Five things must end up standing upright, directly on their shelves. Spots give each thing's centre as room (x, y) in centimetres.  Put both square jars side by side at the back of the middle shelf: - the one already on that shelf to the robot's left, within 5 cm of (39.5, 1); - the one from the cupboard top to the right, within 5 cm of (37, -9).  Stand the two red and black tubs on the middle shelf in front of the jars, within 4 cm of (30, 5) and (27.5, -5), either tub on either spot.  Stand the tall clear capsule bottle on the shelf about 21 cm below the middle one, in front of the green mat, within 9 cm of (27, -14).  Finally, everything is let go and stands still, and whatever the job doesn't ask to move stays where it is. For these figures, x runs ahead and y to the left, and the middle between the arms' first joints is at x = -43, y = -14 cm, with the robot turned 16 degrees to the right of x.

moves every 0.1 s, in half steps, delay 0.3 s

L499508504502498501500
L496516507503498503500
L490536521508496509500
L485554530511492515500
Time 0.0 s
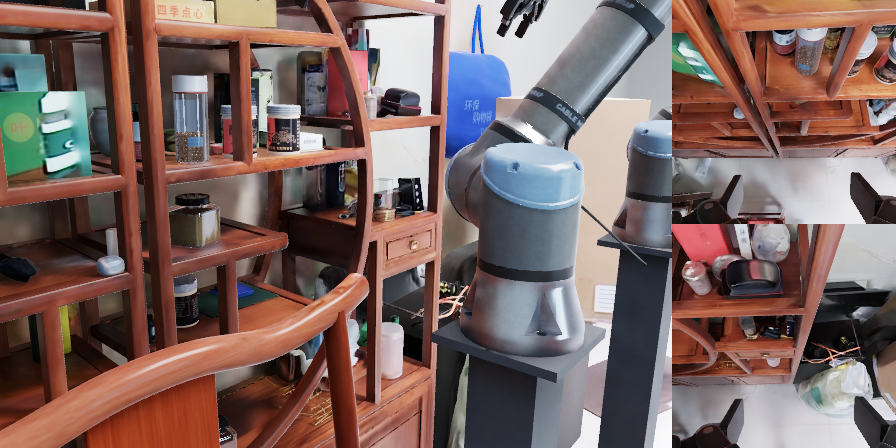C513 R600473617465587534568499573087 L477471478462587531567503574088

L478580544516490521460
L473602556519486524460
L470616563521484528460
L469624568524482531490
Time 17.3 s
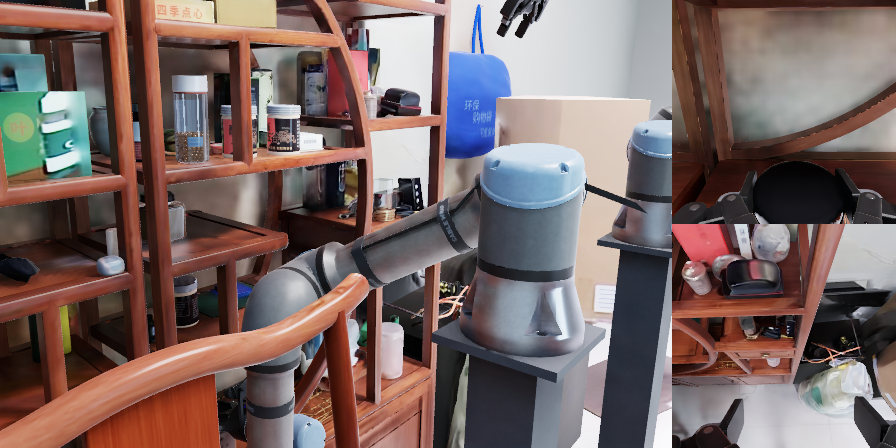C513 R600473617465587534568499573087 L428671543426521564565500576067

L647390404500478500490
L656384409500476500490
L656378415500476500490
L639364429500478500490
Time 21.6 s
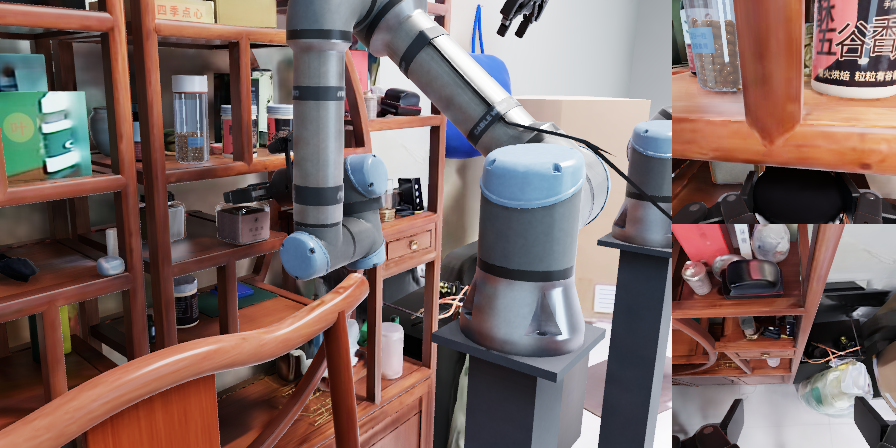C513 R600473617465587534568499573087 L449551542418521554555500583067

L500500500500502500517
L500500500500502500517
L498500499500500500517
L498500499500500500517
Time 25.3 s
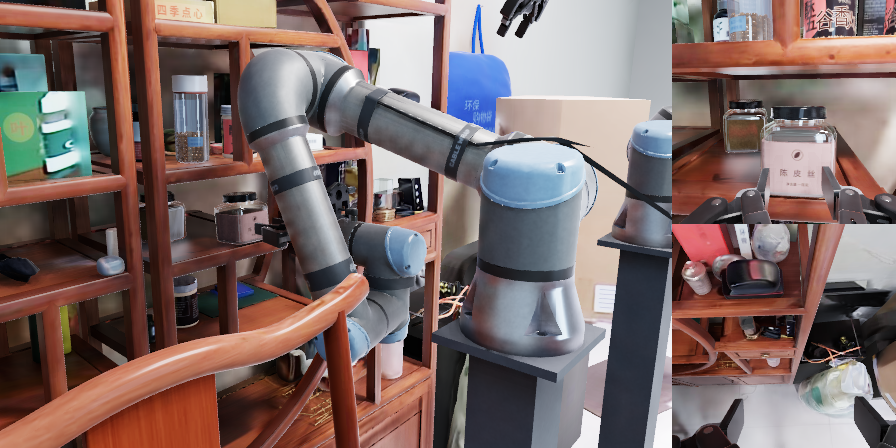C513 R600473617465587534568499573087 L465563528420500560560500580047

hold
L494500508
L484500515
L470500529500504500500
L457498542
L447496552500508500500
L442496559500508500500
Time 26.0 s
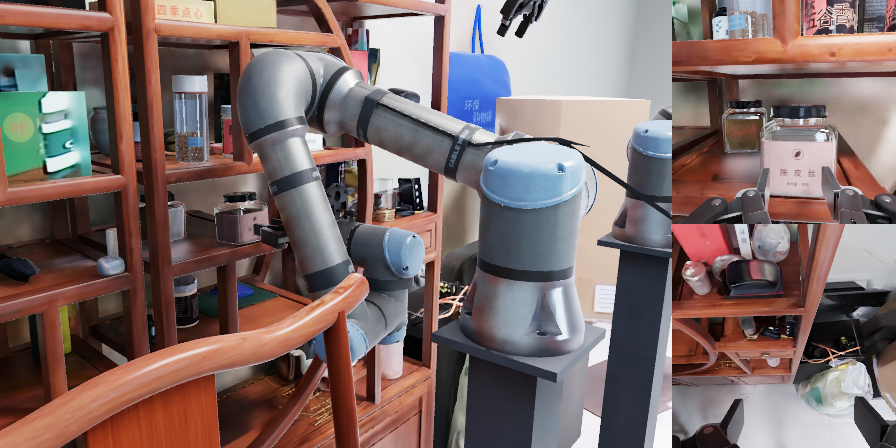C513 R600473617465587534568499573087 L464564528420500560560500580047

L437496562500510500500
L436496563500508500500
L434496562500508500500
L433496561500508500500
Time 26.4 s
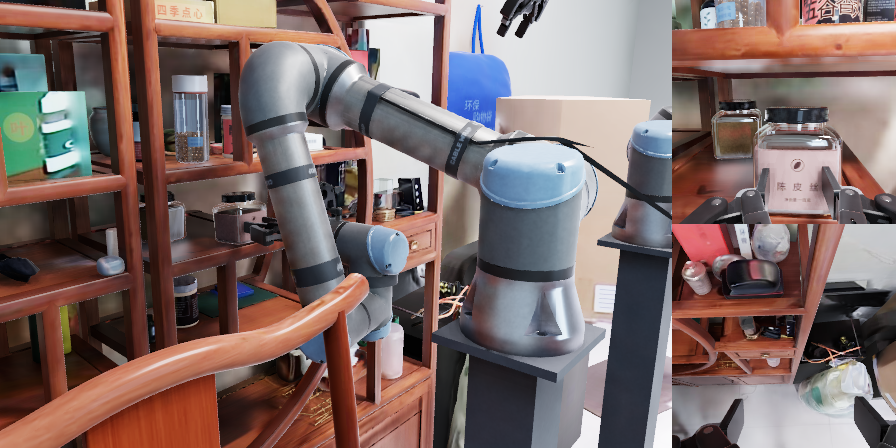C513 R600473617465587534568499573087 L458564534421500562562500579047

L433496561500508500500
L433496561500506500500
L434496556
L436496553
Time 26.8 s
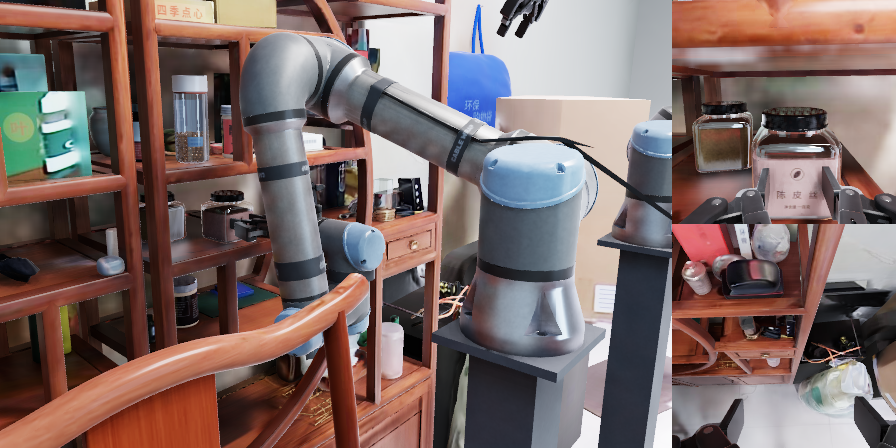C513 R600473617465587534568499573087 L450564541424500565565500576047

L443496546
L451496539
L458496530
L465496525
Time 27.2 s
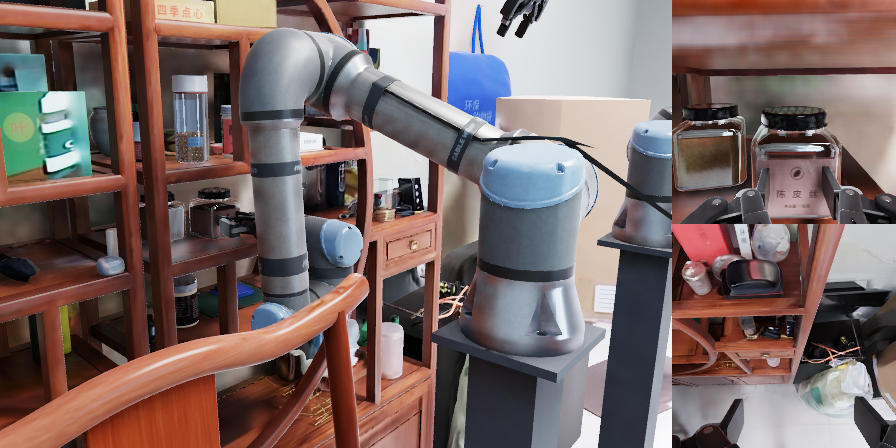C513 R600473617465587534568499573087 L442564548425501566566500575047

L472496521
L477496517
L484496513
L491496508
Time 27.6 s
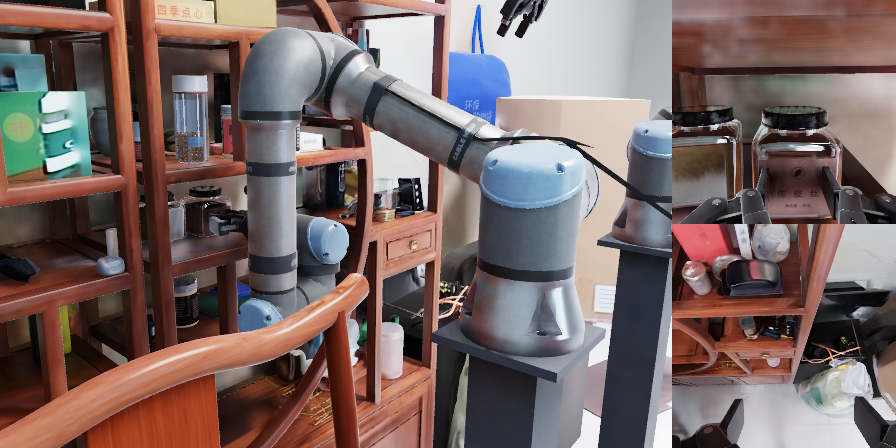C513 R600473617465587534568499573087 L437564552425501566566500575047

L495498503
L497498503
hold
hold
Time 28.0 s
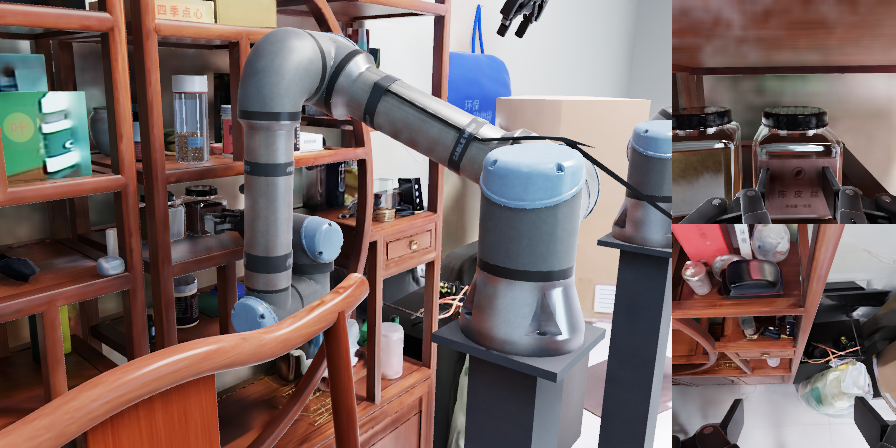C513 R600473617465587534568499573087 L434564554425501566566500575047

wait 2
L508500494
L516500485
L535496472
L549490461500500497500
L576470460495500493540
L601448462492502491540
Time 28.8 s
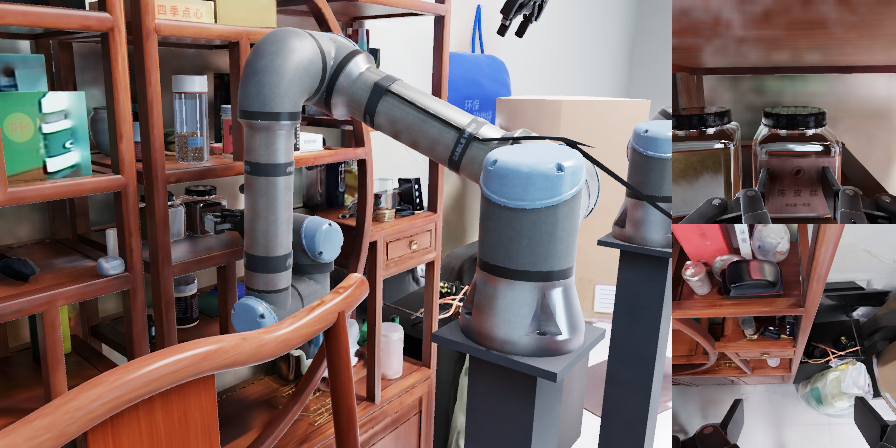C513 R600473617465587534568499573087 L434564554425500566566500575047

L640432465494502492540
L672420468495502496540
L685412474498500499534
L687408478502500501519
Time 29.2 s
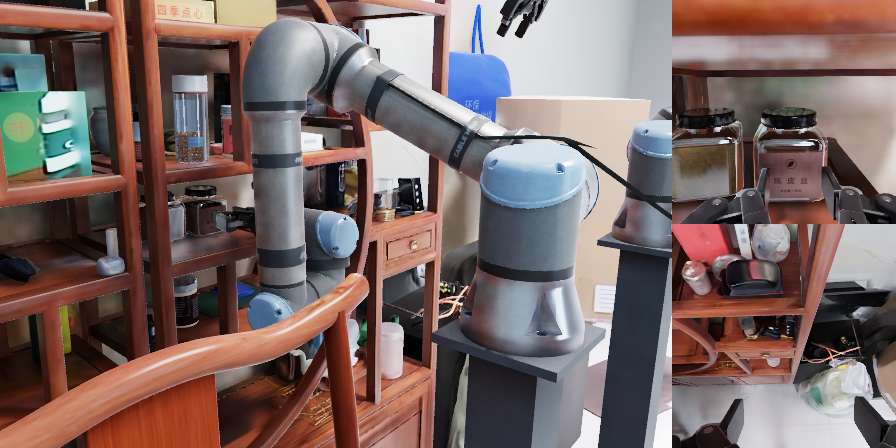C513 R600473617465587534568499573087 L443561549425503566566500575050

L664390498
L640374517500500500500
L610360541
L590352558497500497500
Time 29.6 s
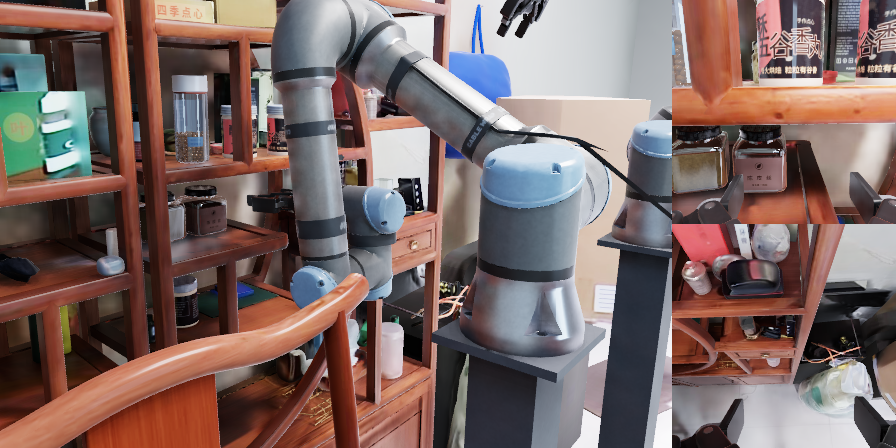C513 R600473617465587534568499573087 L464551546426505567567500575087

L569364561
L557376559498500496500
L542404546
L530426536
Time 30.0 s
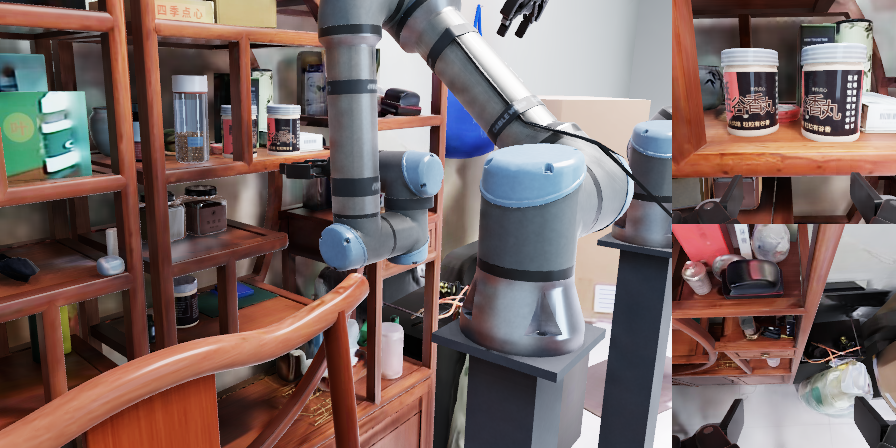C513 R600473617465587534568499573087 L478535550426505567567500575088

L519452524
L510472513
L505484507
L503492503
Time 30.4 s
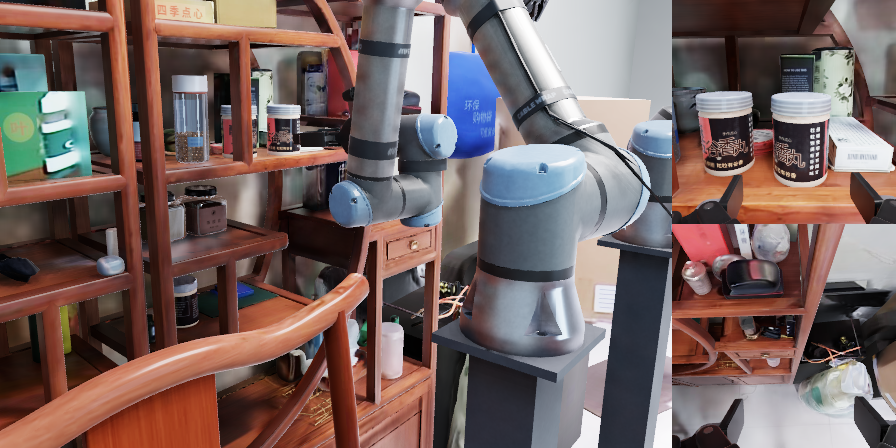C513 R600473617465587534568499573087 L484523556426507567567500575088

L502496501
hold
hold
hold
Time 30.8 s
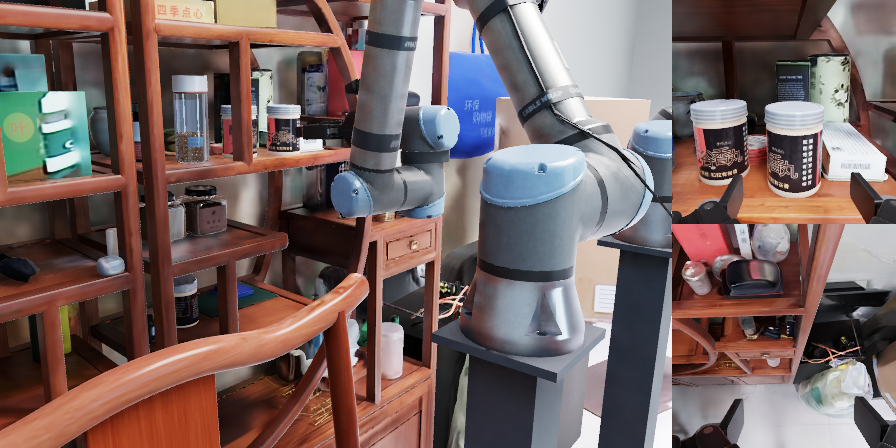C513 R600473617465587534568499573087 L485520558426507567567500575088

L492498506
L484498515
L464498533
L449500548
L433502561
L425504570
L422504570
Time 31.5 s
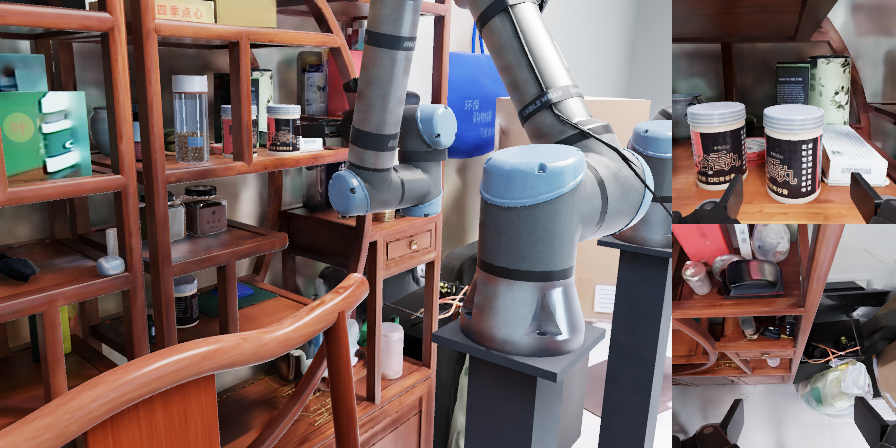C513 R600473617465587534568499573087 L483520560426506567567500575088

L423504571
L435504558
L447504547
L466504531
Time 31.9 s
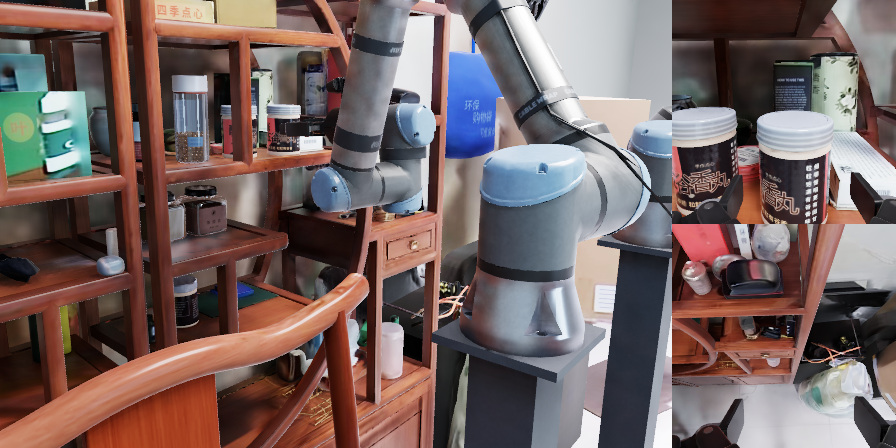C513 R600473617465587534568499573087 L475519567426506567567499575088

L479504519
L488504511
L493504505
L496504502
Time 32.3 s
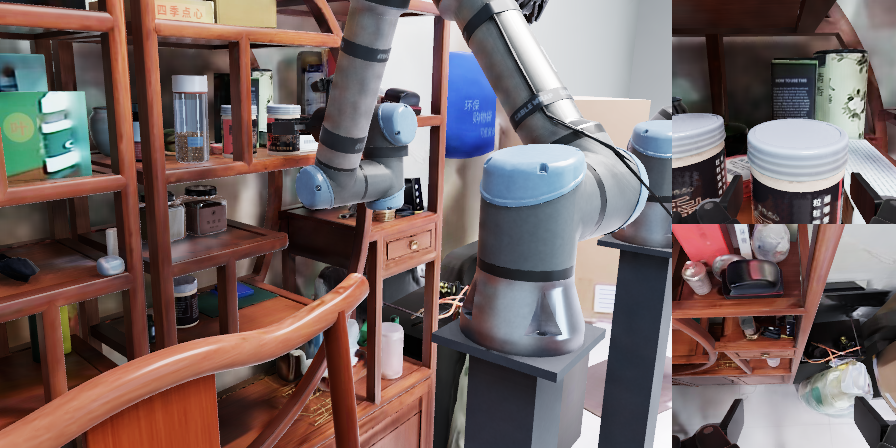C513 R600473617465587534568499573087 L468519573426506567567499575088

L497504500
L497504500
hold
hold
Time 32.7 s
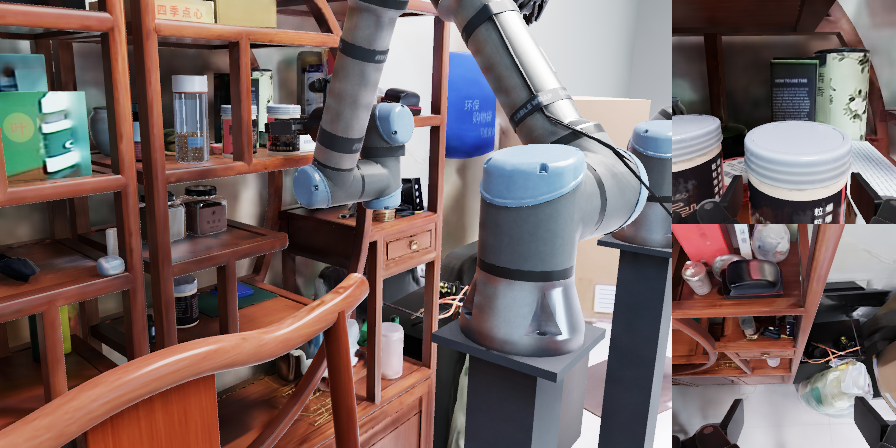C513 R600473617465587534568499573087 L467520574426506567567499575088

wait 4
L501498498498500499460
L501498498498500499460
L501498498498500499460
L501496498
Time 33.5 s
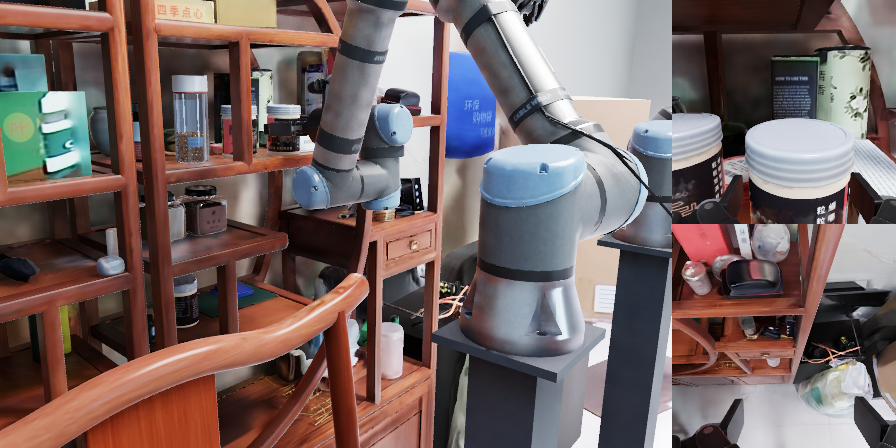C513 R600473617465587534568499573087 L467520574426507567567500575088

L501492498500500500460
L500486500500500500460
L500482500502500501460
L500480500502500501460
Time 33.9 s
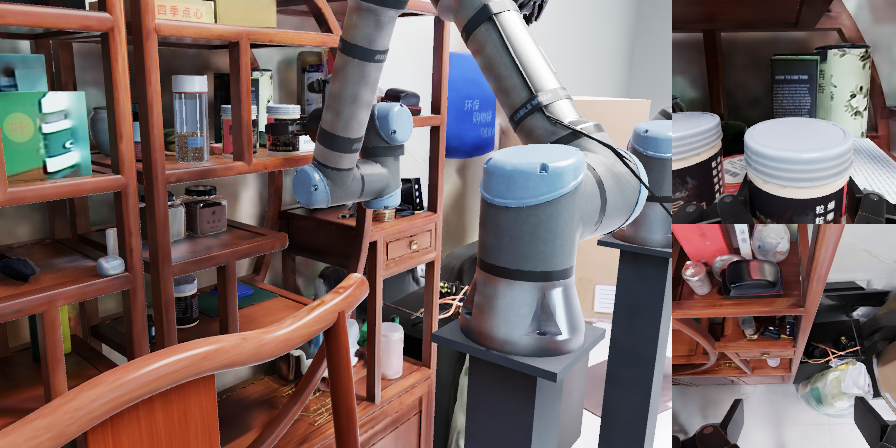C513 R600473617465587534568499573087 L467520574426508567567500575070

L500484500
L500488500
L500492500
L500496500
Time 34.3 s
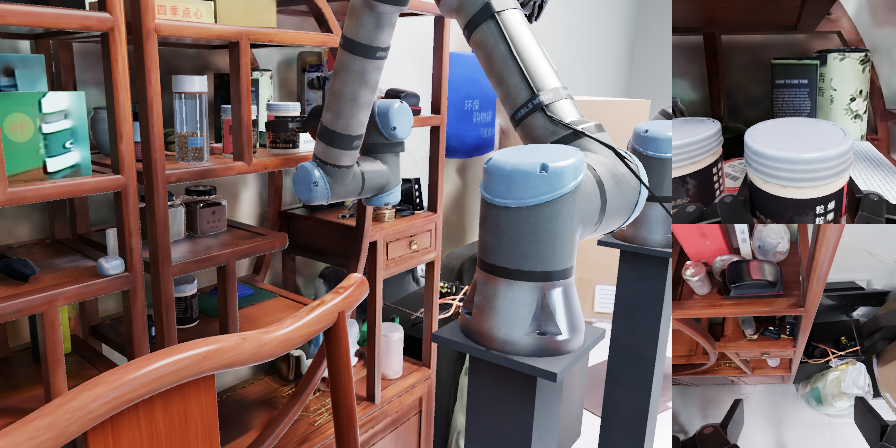C513 R600473617465587534568499573087 L467519574426508567567500575070

hold
hold
hold
L502494491
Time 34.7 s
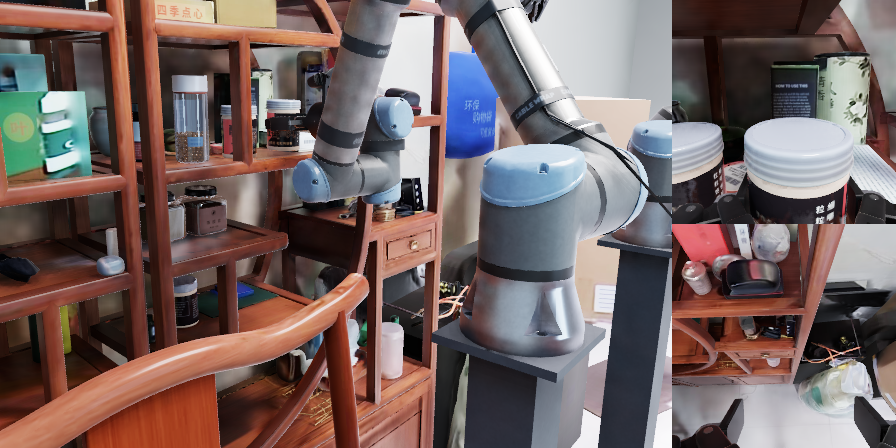C513 R600473617465587534568499573087 L467517574426507567567500575071

L504486483
L509470452500496500490
L514456428500492500490
L526454386500486500490
L536454352500482500490
L543480329500476500490
L548504315500474500490
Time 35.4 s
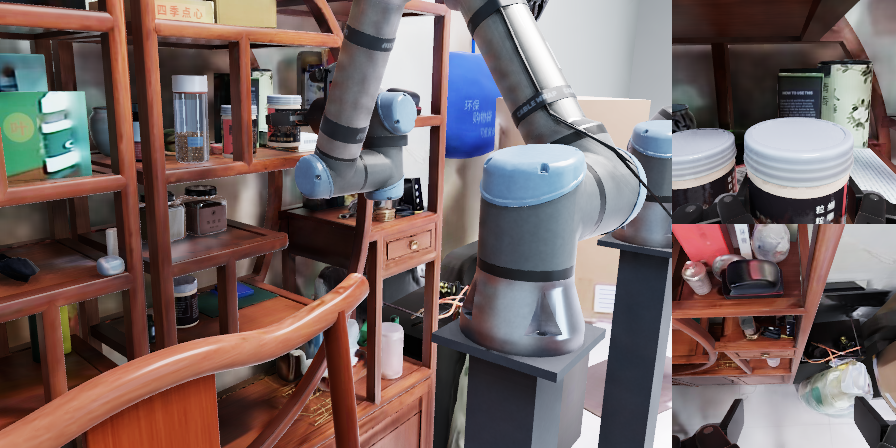C513 R600473617465587534568499573087 L468515571425507566566500575071

L536540325500472500490
L524568339500472500490
L500608358500470500490
L480640373498468499490
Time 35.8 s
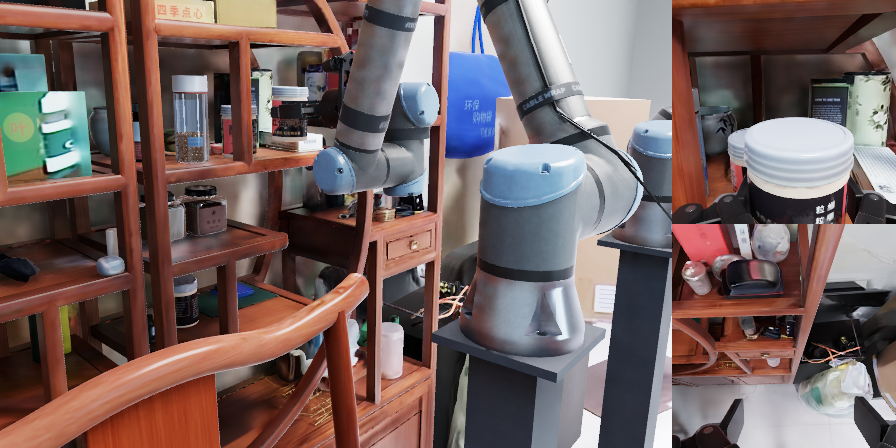C513 R600473617465587534568499573087 L472511551419507559559500581071

L458668386498468499490
L443684394498468499490
L430682406498472499490
L421674417500476500490
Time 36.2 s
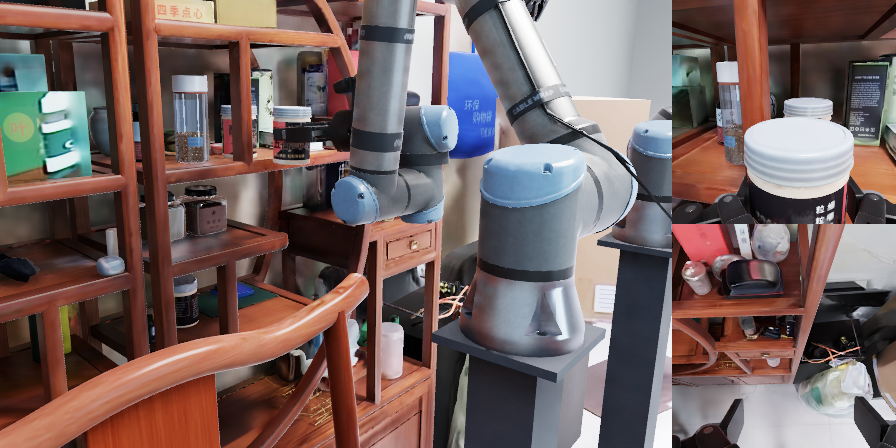C513 R600473617465587534568499573087 L474520535414507550550500587071

L410644436500482500490
L400616454500490500490
L388578478
L376548497500502500490
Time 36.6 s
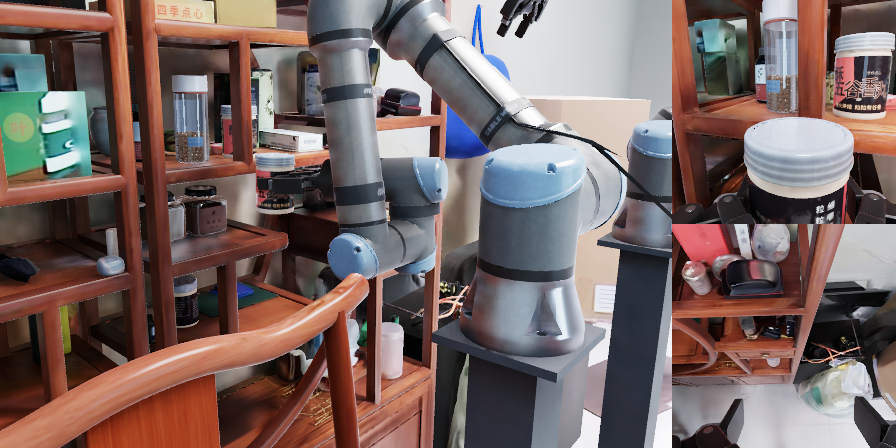C513 R600473617465587534568499573087 L465543522408507537538500593071

L368526516
L360514528500506500490
L360506538498508499490
L359500543500508500490
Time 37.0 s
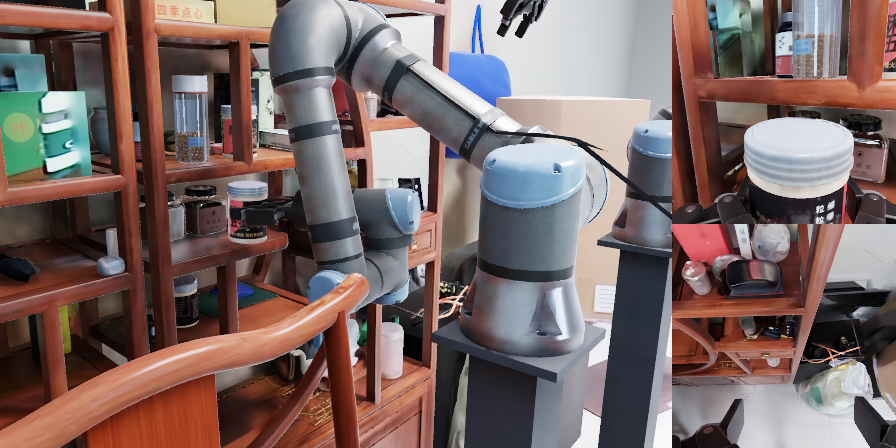C513 R600473617465587534568499573087 L452554518406507535535500594071

L374498540500506500490
L388498536500506500490
L414506527
L435514521
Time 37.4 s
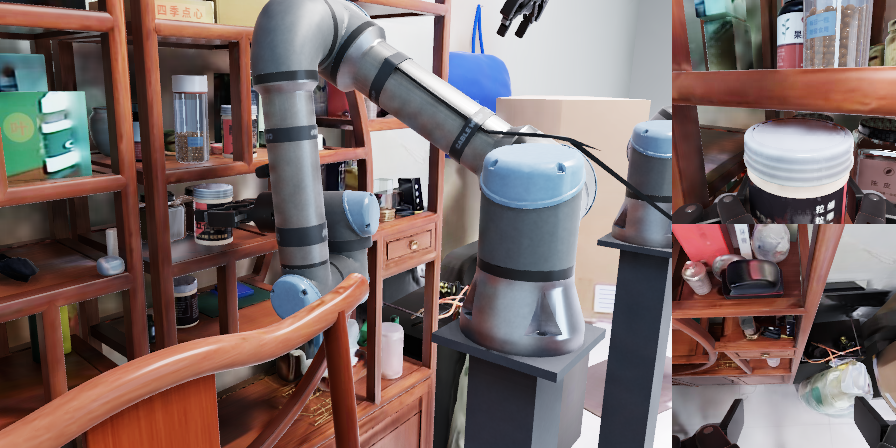C513 R600473617465587534568499573087 L435555522408507537538500593071

L457522513
L474532506
L485532503
L494530500
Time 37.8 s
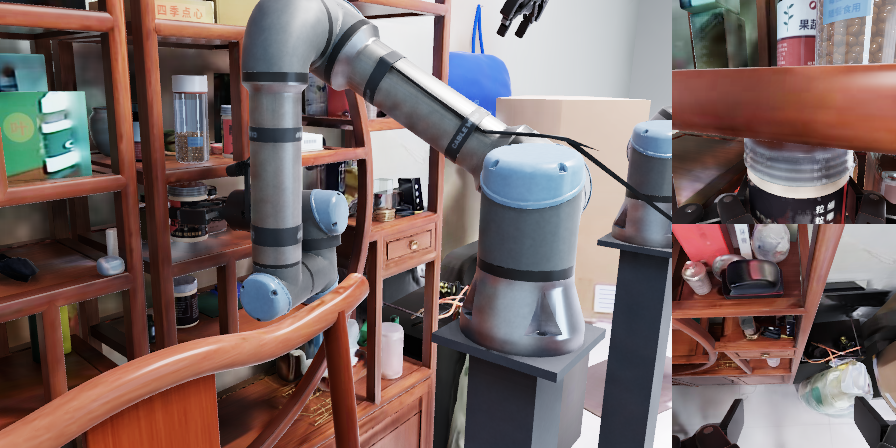C513 R600473617465587534568499573087 L424555526408507539539500592071

L497522500
L500516500
L500510500
L500508500
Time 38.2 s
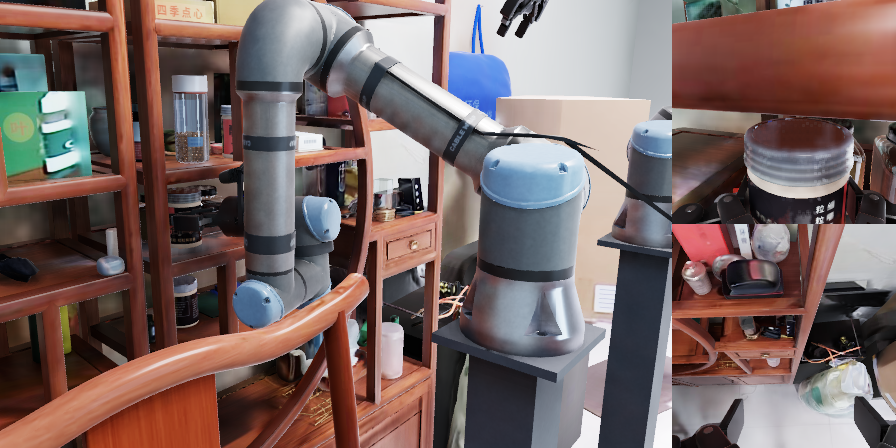C513 R600473617465587534568499573087 L421558527408507539540500592071

L500506500
L500506500
L500504500
L500504500
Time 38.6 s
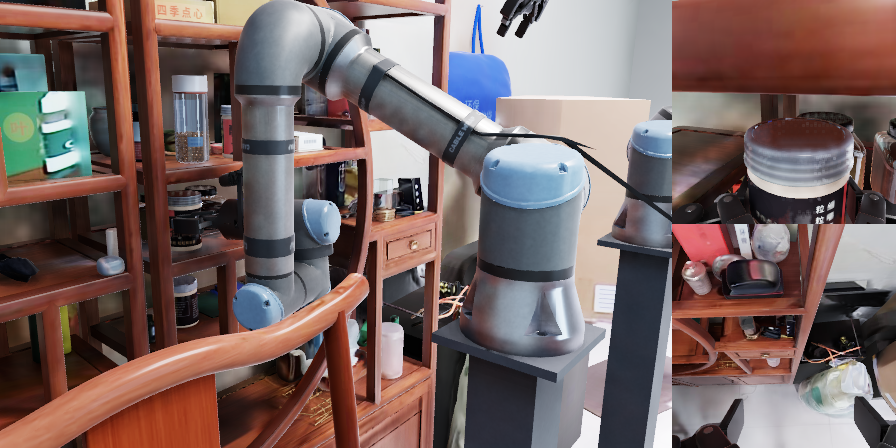C513 R600473617465587534568499573087 L421559527408507539540500592071

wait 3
L501502498500502500514
L501502498500502500514
L501502498500502500514
L501502498500500500514
L501500498500500500514
L500502500
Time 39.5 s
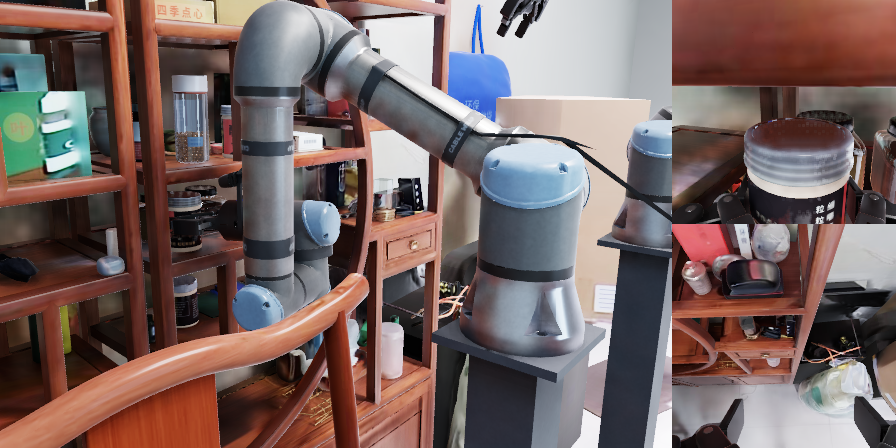C513 R600473617465587534568499573087 L421560527409507540540500592071

L500500500
hold
L511500496
L521502491
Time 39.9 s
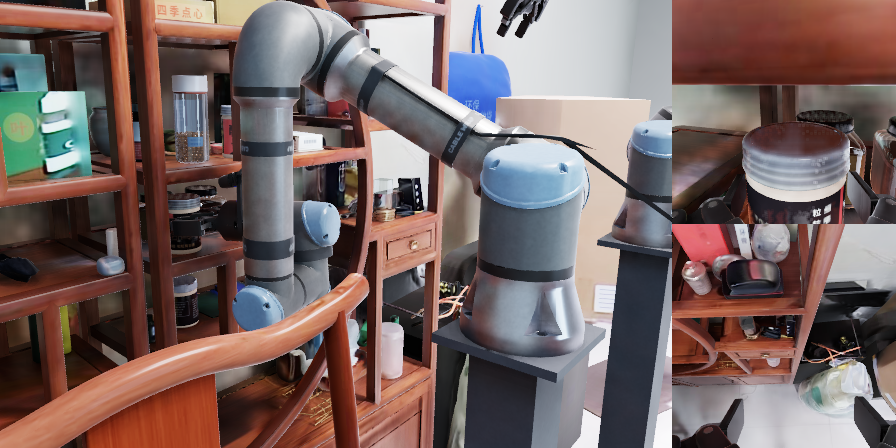C513 R600473617465587534568499573087 L421560526409507540540500592084

L542502481
L560504472
L591488467
L618472464
L650448472
L676424482
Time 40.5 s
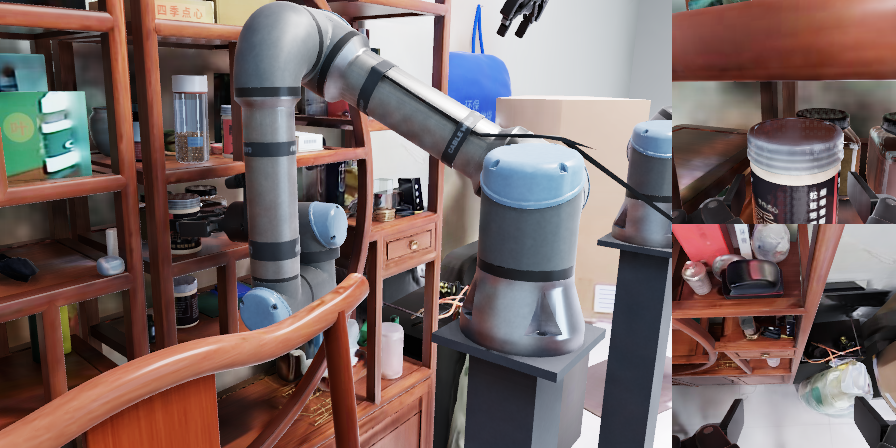C513 R600473617465587534568499573087 L426560525409507540540500592084

L681404497500498497500
L678390510500496497500
L657370531500488494500
L639354550498480493500
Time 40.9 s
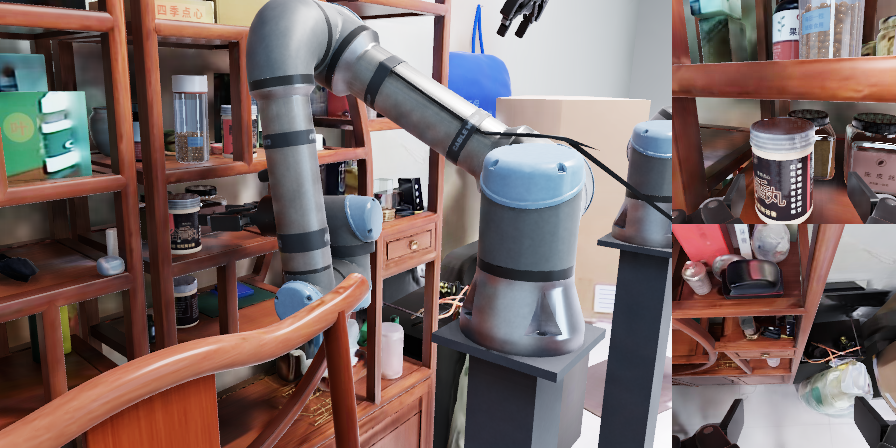C513 R600473617465587534568499573087 L442555521409507540540500592084

L608358571498472493500
L584364587498466493500
L555388608498458496500
L533410625498452499500
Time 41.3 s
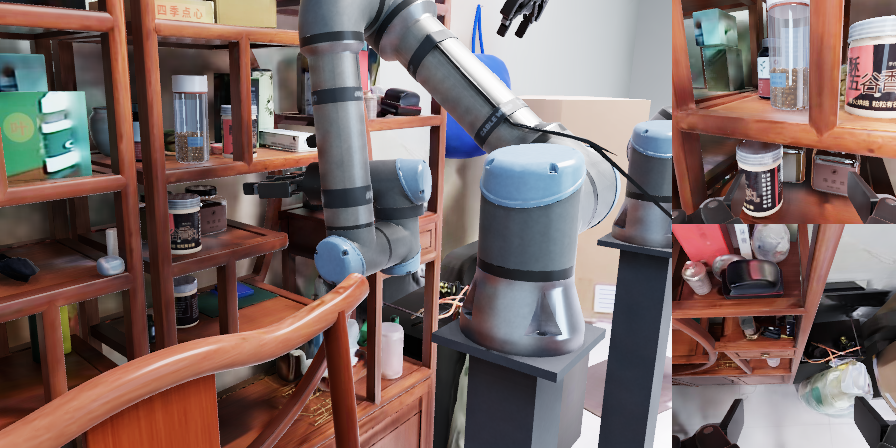C513 R600473617465587534568499573087 L459543524408509537538500593084

L515436631500450500500
L505454630500450500500
L501468616500456503500
L498480601499462502500
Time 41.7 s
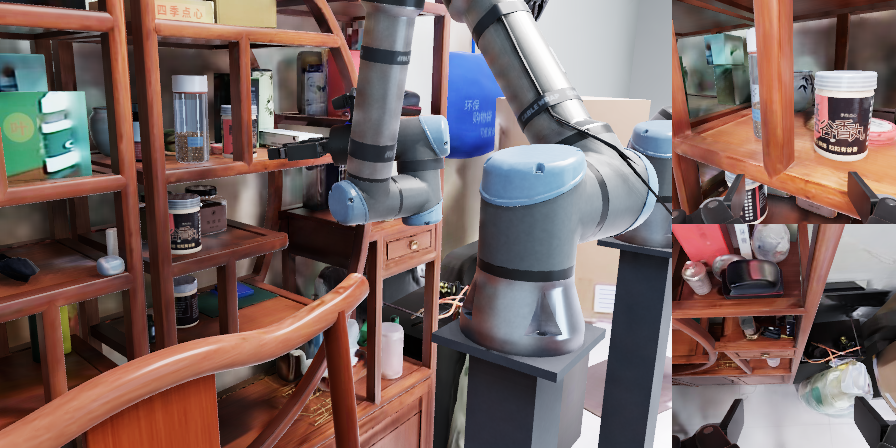C513 R600473617465587534568499573087 L468529535403512523523500597084

L499486578499470502500
L500492558499478502500
L500494537500486500500
L502496523500492500500
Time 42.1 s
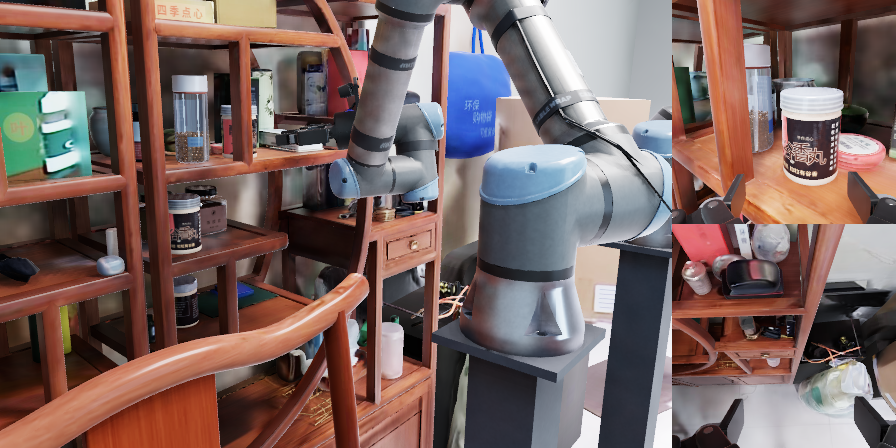C513 R600473617465587534568499573087 L468524551401511502502500600084

L501498511
L503498505
hold
hold
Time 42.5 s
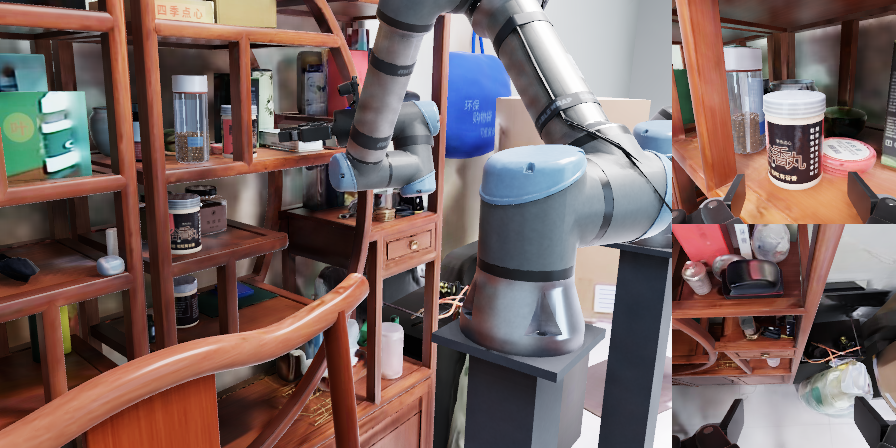C513 R600473617465587534568499573087 L467523557401511495495500600084

hold
hold
L492498501
L483498499
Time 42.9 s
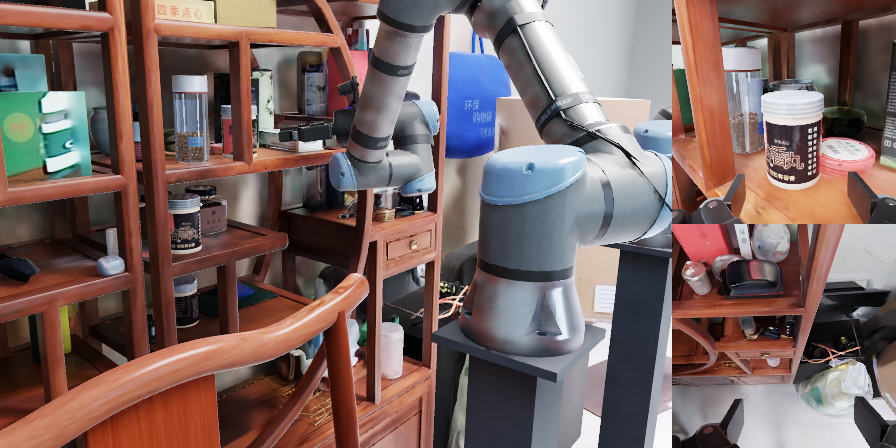C513 R600473617465587534568499573087 L467523557401511494494500600084

L464500499
L450500497
L434500497
L424500496502502501500
L415500496
L410500494
L416500494
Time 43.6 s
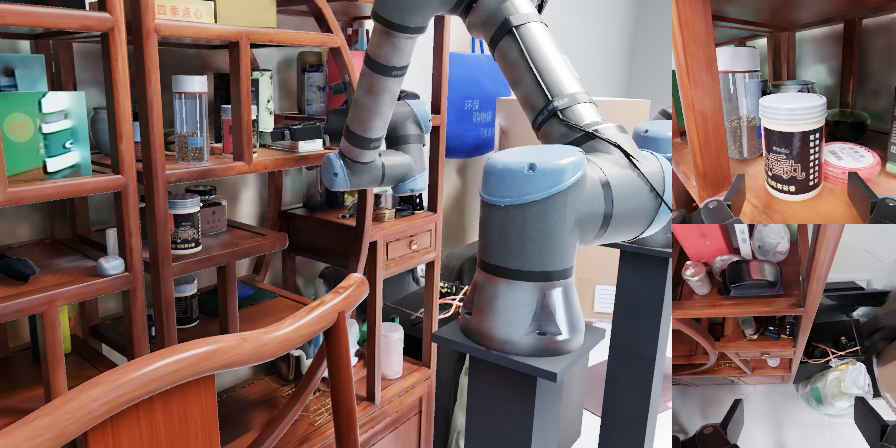C513 R600473617465587534568499573087 L462523557401511494494500600084

L423500495
L437500497
L450502497
L466502497
